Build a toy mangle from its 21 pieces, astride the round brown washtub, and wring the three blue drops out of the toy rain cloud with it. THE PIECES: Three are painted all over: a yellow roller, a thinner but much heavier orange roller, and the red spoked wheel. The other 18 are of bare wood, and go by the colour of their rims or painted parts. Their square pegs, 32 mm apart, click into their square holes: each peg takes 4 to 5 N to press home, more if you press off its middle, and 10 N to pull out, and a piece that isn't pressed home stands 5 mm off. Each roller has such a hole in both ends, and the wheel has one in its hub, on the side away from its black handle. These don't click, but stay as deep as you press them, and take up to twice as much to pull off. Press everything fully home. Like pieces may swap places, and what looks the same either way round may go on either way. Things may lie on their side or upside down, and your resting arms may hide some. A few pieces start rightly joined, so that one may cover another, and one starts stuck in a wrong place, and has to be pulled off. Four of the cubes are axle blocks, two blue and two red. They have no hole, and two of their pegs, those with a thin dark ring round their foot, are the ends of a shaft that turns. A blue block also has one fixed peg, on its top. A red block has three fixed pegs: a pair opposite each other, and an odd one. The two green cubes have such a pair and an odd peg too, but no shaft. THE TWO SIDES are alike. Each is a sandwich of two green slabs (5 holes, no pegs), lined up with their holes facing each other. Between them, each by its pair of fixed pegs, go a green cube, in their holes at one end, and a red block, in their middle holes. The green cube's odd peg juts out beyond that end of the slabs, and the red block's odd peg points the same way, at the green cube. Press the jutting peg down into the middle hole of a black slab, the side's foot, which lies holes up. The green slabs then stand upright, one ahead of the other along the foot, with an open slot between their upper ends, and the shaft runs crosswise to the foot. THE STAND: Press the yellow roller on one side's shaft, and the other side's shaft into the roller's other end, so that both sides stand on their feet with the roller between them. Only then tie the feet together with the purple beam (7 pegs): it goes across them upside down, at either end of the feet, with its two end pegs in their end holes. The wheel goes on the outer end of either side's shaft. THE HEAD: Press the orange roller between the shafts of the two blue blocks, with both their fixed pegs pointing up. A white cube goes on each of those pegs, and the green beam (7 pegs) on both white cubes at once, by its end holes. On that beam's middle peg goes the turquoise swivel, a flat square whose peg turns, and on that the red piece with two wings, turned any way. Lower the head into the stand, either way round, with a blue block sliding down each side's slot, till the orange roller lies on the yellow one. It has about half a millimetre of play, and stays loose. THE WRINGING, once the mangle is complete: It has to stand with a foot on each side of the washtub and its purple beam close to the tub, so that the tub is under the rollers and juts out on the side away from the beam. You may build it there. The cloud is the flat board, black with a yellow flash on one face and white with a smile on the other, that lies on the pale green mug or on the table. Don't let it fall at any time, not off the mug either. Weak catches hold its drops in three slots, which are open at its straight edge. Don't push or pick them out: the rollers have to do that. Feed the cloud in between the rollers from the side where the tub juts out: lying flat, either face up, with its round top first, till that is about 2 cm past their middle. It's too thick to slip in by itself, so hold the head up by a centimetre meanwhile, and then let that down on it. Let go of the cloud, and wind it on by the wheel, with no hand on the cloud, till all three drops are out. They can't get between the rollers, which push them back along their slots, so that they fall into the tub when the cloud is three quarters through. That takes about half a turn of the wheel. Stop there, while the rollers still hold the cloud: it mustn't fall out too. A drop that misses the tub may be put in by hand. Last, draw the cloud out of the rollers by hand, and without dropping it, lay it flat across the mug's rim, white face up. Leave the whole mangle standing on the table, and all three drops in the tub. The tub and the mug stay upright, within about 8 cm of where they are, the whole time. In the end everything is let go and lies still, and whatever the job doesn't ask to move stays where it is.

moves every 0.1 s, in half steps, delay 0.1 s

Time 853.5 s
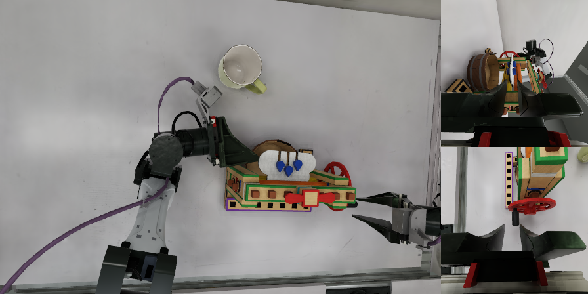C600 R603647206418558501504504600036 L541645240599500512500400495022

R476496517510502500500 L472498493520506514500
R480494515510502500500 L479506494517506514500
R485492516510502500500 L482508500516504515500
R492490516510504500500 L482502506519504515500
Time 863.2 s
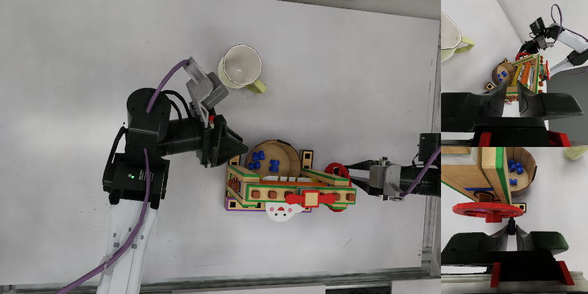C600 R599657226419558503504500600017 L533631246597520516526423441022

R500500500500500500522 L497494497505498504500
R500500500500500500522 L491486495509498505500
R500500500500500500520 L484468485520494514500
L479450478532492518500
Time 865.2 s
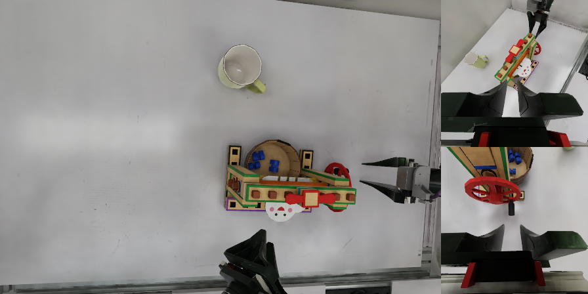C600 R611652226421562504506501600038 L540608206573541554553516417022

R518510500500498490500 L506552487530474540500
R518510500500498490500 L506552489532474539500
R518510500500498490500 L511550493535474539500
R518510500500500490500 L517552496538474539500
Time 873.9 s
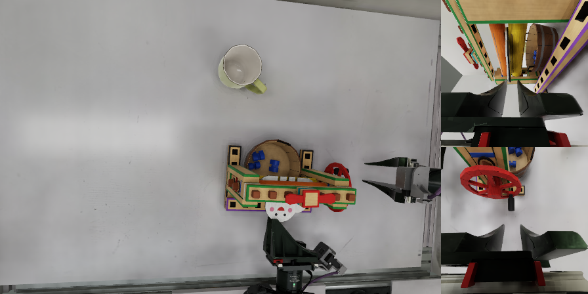C600 R613653226424565504505500600038 L557648202505503600498600497022

L526482516503508497500
L527484514503508497500
L527486512501508498500
L526486509501510498500
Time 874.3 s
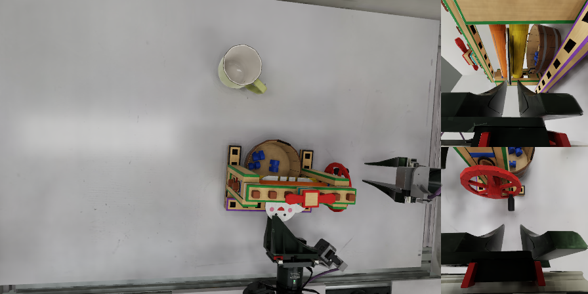C600 R613653226424565504505500600038 L557647204505502600498600498022

L525486507501508498500
L525486507501508498500
L523486506501508498500
L525486505501508498500
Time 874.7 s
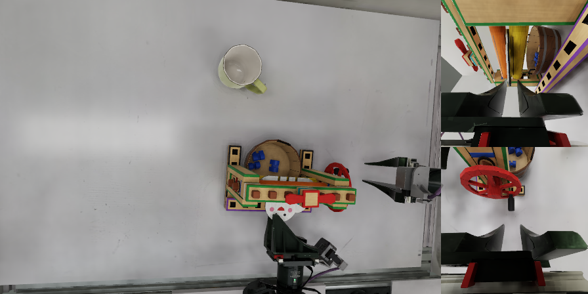C600 R613653226424565504505500600038 L557647205505502600499600498022

L525486505501508498500
L523486503501508498500
L523486503501508498500
L523486503501508498500
L523486503501508498500
L523486503501508498500
L520488504501506498500
L514492501
L507496501
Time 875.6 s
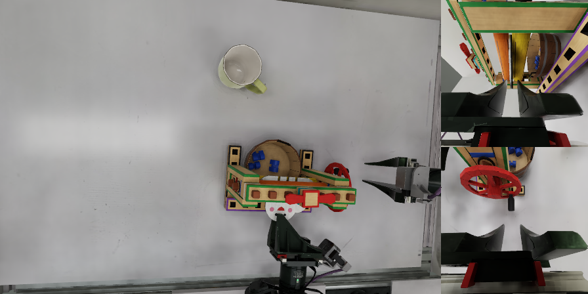C600 R613653226424565504505500600038 L559646205508502600500600498022

hold
hold
L503498500499502502477
L503498500499502502477
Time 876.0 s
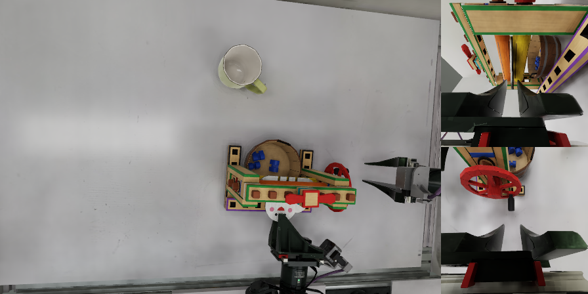C600 R613653226424565504505500600038 L560646205508502600499600498018

L503498500499500502487
L500498500499500502495
L500498500499500502495
L501500498499500502495
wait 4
L502498494
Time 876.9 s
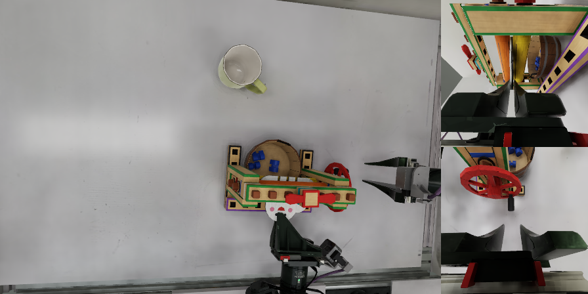C600 R613653226424565504505500600038 L560646205508502600499600498006

L503498490499502502495
L504498483
L503498477
L498496470496502502495
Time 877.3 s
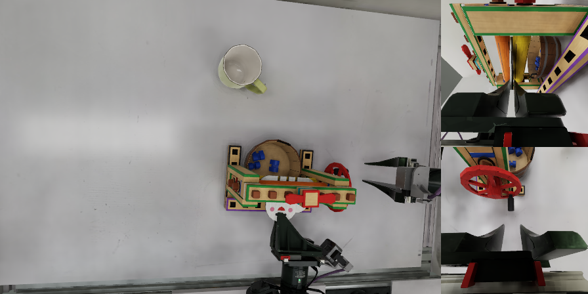C600 R613653226424565504505500600038 L560646205508502600499600498006

L498496462494502501495
L497494456493502502495
L496494455493502502495
L496494455493502502495
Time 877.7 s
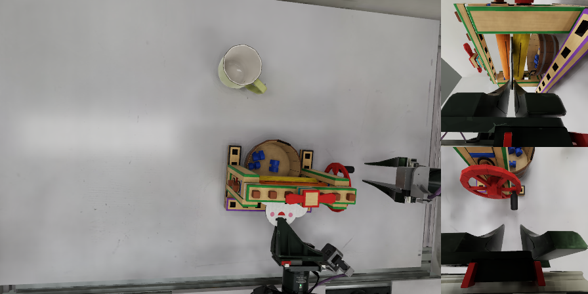C600 R613653226424565504505500600038 L560645202507504600499600496005

L496494458496504502495
L495494465
L495496468496504502495
L493492474
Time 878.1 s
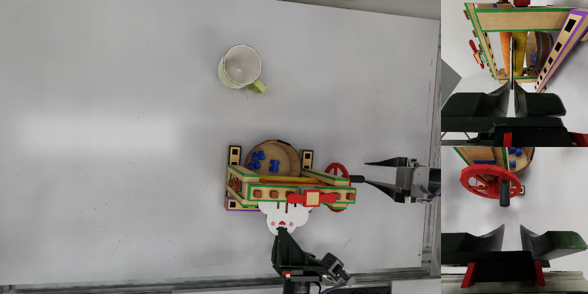C600 R613653226424565504505500600038 L561645197509506599498600494006

L491486477
L488486480
L490488481499498494495
L488488483499496494495
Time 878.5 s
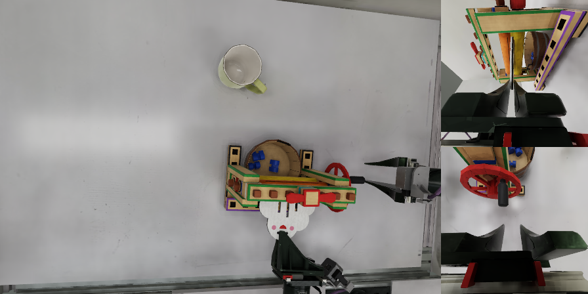C600 R613653226424565504505500600038 L561646195510509599496600492006

L489486485499496494495
L489482488501494493495
L490480490502494491495
L492478491502496491495
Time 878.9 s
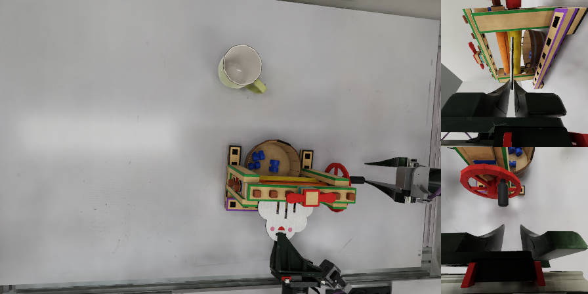C600 R613653226424565504505500600038 L561647194510510599494599490006

L492478491503496490495
L494476492503496490495
L494478492503496490495
L494478492503496490495
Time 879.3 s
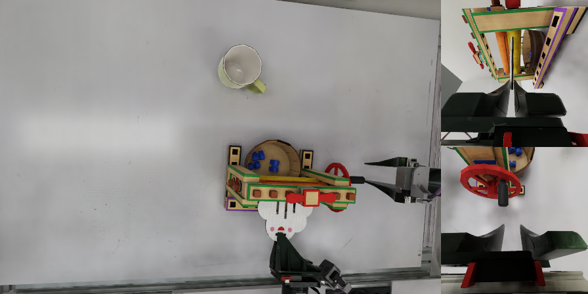C600 R613653226424565504505500600038 L561647194510511599494599490006

L494478492503496490495
L494478492503496490495
L494478492503496490495
L494480492505496491495
L491486495504496493495
L491494498
L492498501
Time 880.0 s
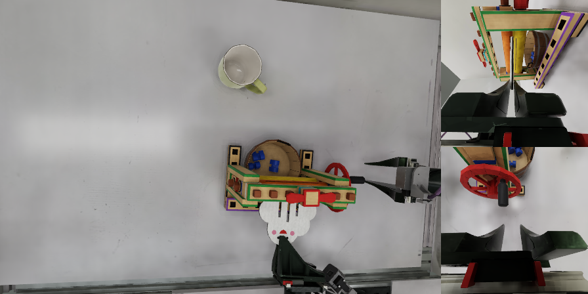C600 R613653226424565504505500600038 L561644193510509599499600491006

L493500499
L493500499
L493500499
L493500499
L493500499
L493500499
L493500499
L493500499
L494502501
L494504501
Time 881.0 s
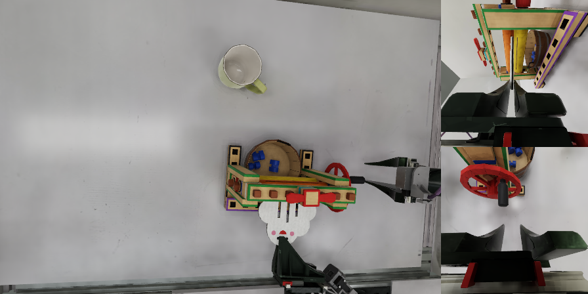C600 R613653226424565504505500600038 L560643193510509599500600491006

L496504499
L496504499
L496506499
L496502499
L497498497
L497492495498500506495
L496484492496500507495
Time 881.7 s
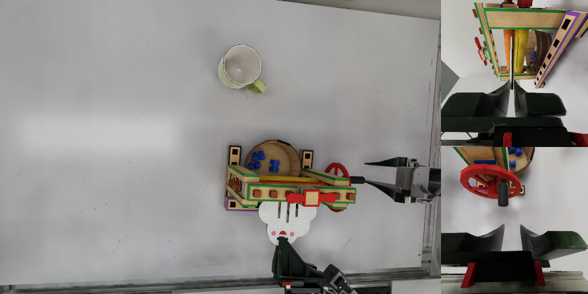C600 R613653226424565504505500600038 L560643193509508599501600492006

L496478489495502506495
L499472489493502505495
L500466490492502504495
L502464488492502504495
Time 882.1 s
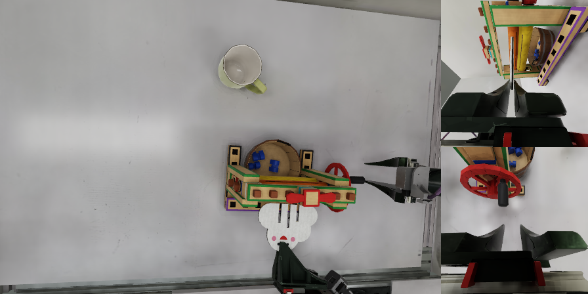C600 R613653226424565504505500600038 L559639191510510599500599490006

L499460489492504506495
L496458486491506508495
L489438488490510510495
L486420489488514508495
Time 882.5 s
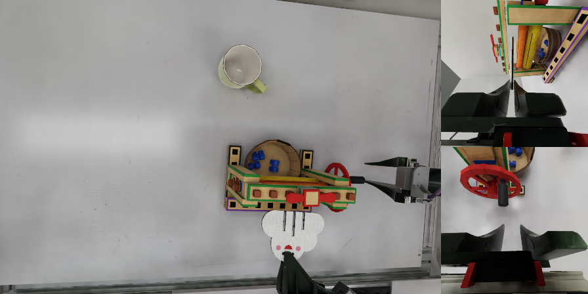C600 R613653226424565504505500600038 L558630189511512599500599488006

L475404503486520507495
L469400513488526508495
L462410528490532512495
L460424540493536518495
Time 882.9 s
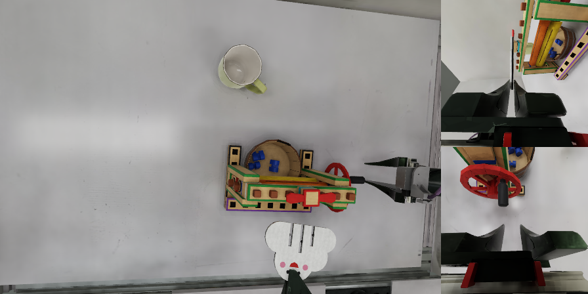C600 R613653226424565504505500600038 L553612189519515597504599484006

L457448558497538523495
L467460566499542523495
L478474568499544520495
L489480564502544517495
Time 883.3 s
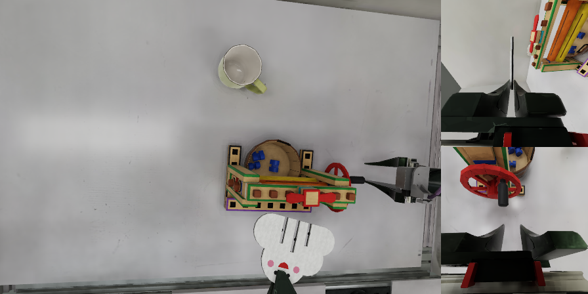C600 R613653226424565504505500600038 L541599198530517594500598483006

L511496540501538514495
L519506536500538513495
L522510533500536510495
L514510537501532508495
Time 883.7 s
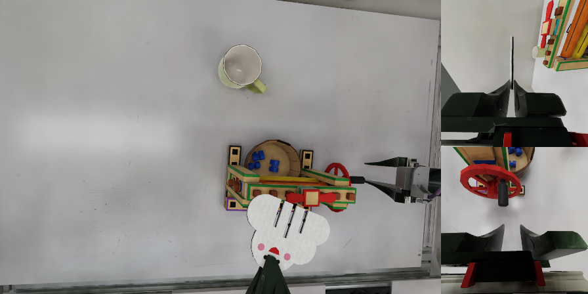C600 R613653226424565504505500600038 L536594205540517590495599484006

L512506533501528506495
L518506525502528504495
L522506523500526503495
L520508519500524503495
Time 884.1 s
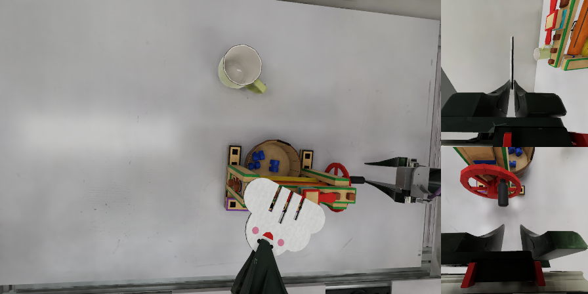C600 R613653226424565504505500600038 L533594211546517587493599485006

L519508518500522503495
L517506517502520501495
L518508512502516501495
L523510503500512503495
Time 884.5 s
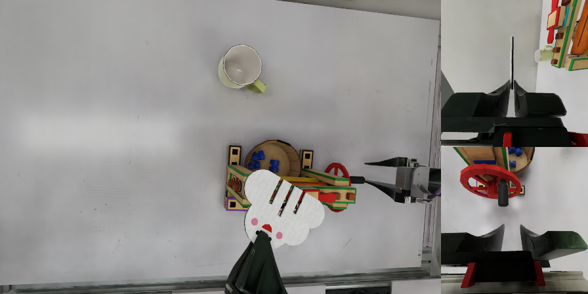C600 R613653226424565504505500600038 L533593214550517585492599485006

L527512496500510503495
L527512496500508503495
L523512498500506503495
L520512501499506502495
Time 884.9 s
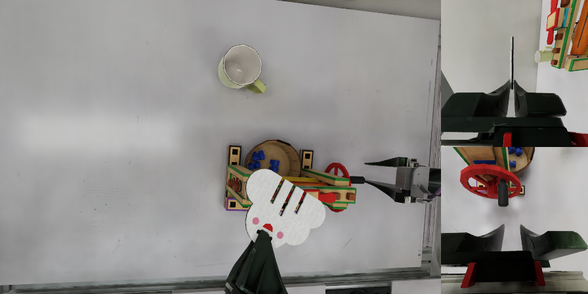C600 R613653226424565504505500600038 L533593213552517584491599485006

L517512504
L516512505
L516512505
L516512505
L516512505
L516512505
L516512505
L516512505
L516512505
L516512505
L504508529502512501495
L494504552503520500495
L487504570504526501495
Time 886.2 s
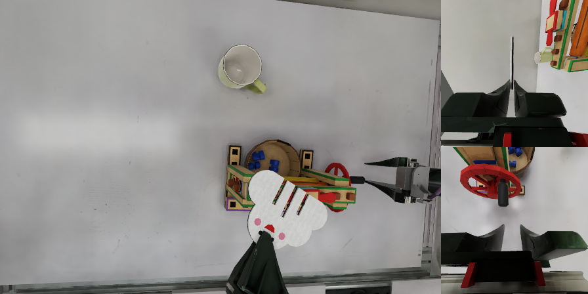C600 R613653226424565504505500600038 L533593214552517584491599486006

L493506569506532499495
L512512561506542499495
L521518563503546500495
L520526571503546500495
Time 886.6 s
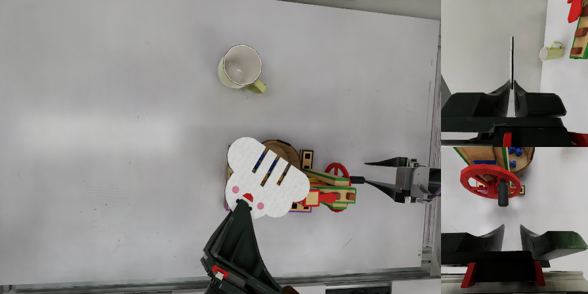C600 R613653226424565504505500600038 L525592226556514582492599488006

L519524575506546499495
L519516575508548496495
L519508578512548495495
L521490559515544491495
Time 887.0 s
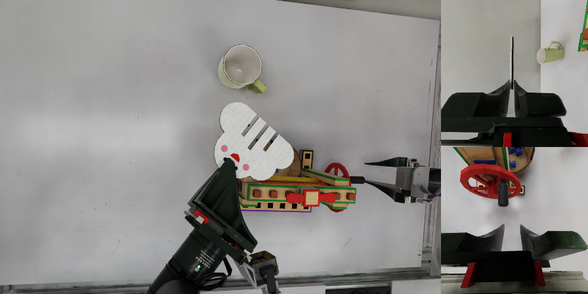C600 R613653226424565504505500600038 L521600239565518574490598486006

L523488557518542491495
L521492559518542491495
L518494556516536493495
L512510564514534493495
